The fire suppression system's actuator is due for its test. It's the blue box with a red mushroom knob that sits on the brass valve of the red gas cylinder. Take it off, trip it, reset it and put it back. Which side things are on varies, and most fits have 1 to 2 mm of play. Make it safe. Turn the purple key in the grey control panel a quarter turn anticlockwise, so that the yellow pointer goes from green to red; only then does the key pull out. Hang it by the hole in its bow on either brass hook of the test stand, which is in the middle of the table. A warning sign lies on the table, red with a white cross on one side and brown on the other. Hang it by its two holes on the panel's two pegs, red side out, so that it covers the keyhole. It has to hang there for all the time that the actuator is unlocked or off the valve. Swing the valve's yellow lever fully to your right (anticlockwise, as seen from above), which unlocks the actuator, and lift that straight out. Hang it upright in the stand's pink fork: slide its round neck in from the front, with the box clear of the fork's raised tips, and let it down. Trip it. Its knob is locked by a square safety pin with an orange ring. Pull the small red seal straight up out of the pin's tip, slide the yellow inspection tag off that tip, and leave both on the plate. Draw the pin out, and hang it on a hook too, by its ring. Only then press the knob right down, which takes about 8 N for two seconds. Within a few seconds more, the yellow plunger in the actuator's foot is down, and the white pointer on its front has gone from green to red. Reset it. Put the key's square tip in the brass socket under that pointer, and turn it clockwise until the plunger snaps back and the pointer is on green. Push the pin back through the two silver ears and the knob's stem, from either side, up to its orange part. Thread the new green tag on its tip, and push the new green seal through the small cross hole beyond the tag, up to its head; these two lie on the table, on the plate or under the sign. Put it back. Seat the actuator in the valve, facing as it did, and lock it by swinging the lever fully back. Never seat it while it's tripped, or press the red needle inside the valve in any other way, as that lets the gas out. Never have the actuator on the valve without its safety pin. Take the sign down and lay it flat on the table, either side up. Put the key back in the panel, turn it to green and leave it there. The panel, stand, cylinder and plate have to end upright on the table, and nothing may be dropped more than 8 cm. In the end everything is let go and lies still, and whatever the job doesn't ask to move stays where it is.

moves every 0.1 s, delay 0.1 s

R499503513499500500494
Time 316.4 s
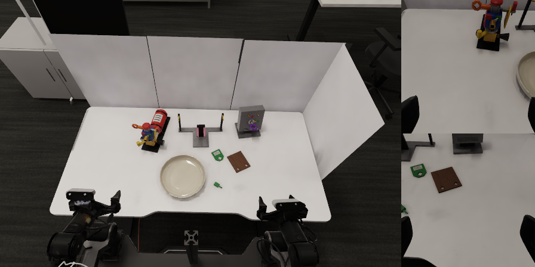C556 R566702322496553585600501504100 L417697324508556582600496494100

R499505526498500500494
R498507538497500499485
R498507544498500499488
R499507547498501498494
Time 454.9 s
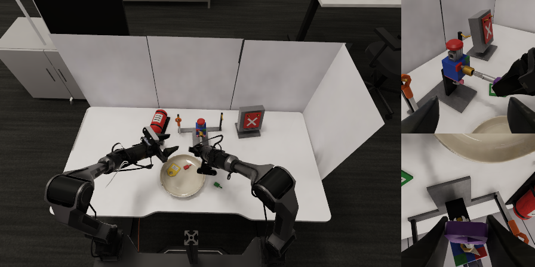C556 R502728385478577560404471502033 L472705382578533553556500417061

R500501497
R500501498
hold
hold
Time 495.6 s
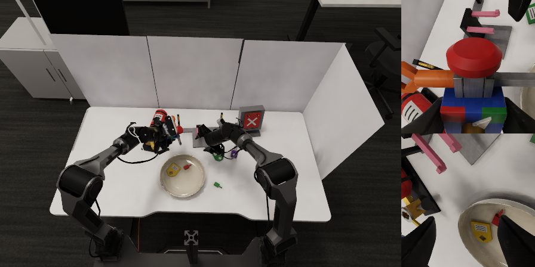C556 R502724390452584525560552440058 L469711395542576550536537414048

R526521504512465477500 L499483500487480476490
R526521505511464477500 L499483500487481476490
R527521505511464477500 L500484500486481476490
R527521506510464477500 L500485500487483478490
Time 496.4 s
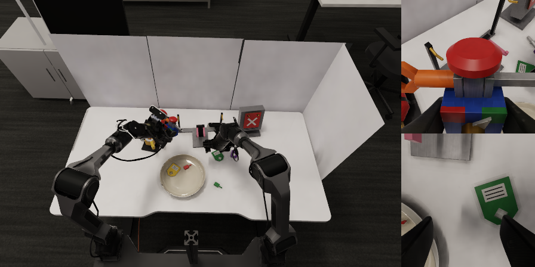C556 R517739390480597514597518517061 L469705395553569549573491432048

R518512506504473485500 L499495499
R512506505503483490500 L499496499
R507502505502491495500 L499496499
R504499504502497498500 L499496499
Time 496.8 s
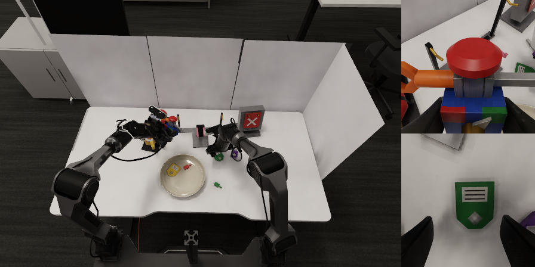C556 R522744390490599512590504543061 L469704395554569549574490433048

R503498504 L500498500
R502498504
R502498504
R502498503
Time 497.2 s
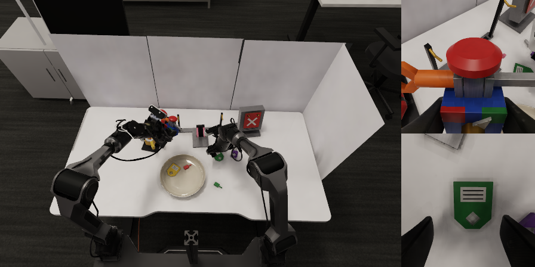C556 R522744390490599513590503544061 L469704395554568549573490433048

R501498503
R500498502
R500498502
R500499502
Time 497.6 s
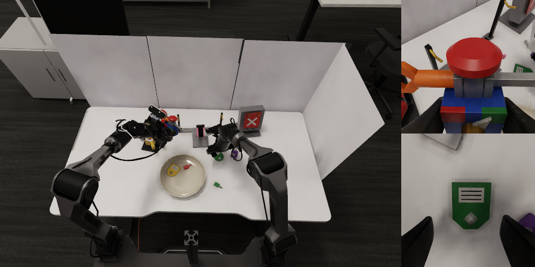C556 R522744390491599513589502545061 L469703395554568549573490433048

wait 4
R501503501
R501506501
R501508502
R501511502
R501512502
R502512502500500499500
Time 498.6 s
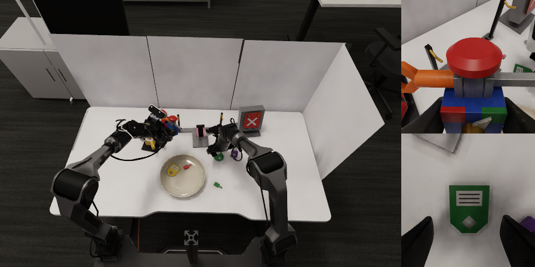C556 R522745391491599514590502544061 L469703395554568549573490433048

R502511501
R501511501
R501511501
R501511501
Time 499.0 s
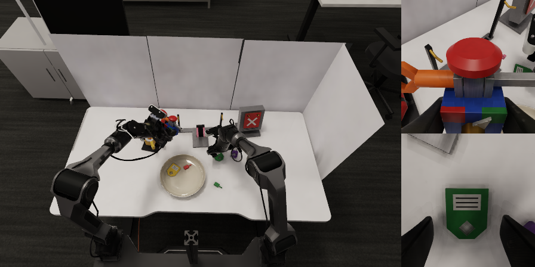C556 R523748392491599514589502545061 L469703395554568549573490433048

R501511501
R501512500
R501512500500501500500
R501512500
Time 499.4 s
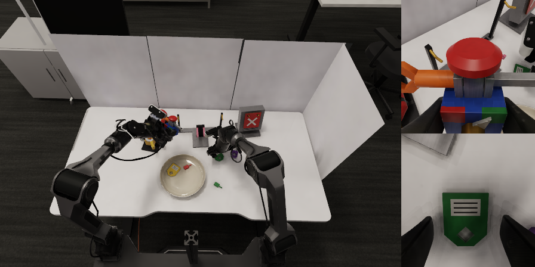C556 R523750393491599514590501544061 L469703395554568549573490433048

R502513499
R502511498
R502511497
R502512497
